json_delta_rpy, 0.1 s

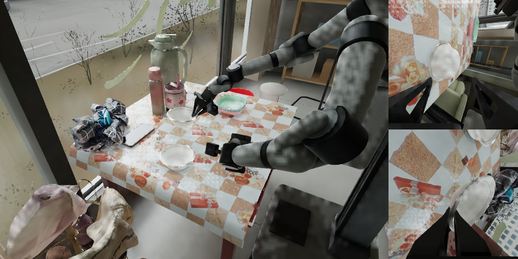R 589 13 84, 41 41 -82, 57 59 58, 7. L 329 132 77, 17 -86 -49, 9 -48 87, 85. Camera 130 821 673, 40 -71 -58, -87 -49 0

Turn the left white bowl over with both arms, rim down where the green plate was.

{"right": {"grip": 0.07}, "left": {"position": {"x": -0.5, "y": 1.5, "z": 2.0}, "grip": 0.95}}
